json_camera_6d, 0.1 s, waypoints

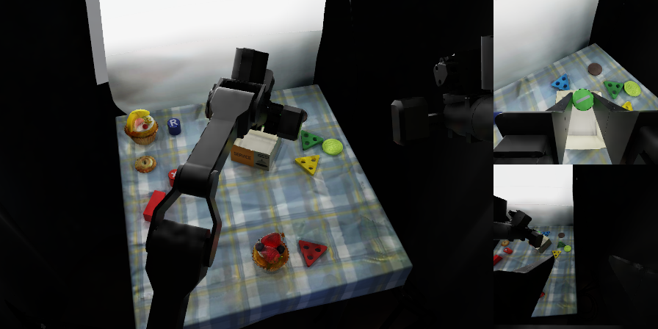R 282 -84 741, -16 -20 97, 98 -16 13, 86. L 30 -99 998, 23 -4 97, 94 26 -21, 24. Camera 814, 1 -61 -79
{"right": {"position": [0.282, -0.084, 0.741], "rotation": [-0.133, -0.966, -0.222, 0.978, -0.164, 0.127], "gripper": 0.086}, "left": {"position": [0.030, -0.099, 0.998], "rotation": [0.248, -0.964, -0.101, 0.942, 0.264, -0.208], "gripper": 0.024}}

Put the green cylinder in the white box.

{"right": {"position": [0.282, -0.084, 0.741], "rotation": [-0.134, -0.966, -0.222, 0.978, -0.164, 0.127], "gripper": 0.086}, "left": {"position": [0.030, -0.072, 1.033], "rotation": [0.263, -0.964, -0.026, 0.940, 0.262, -0.216], "gripper": 0.000}}
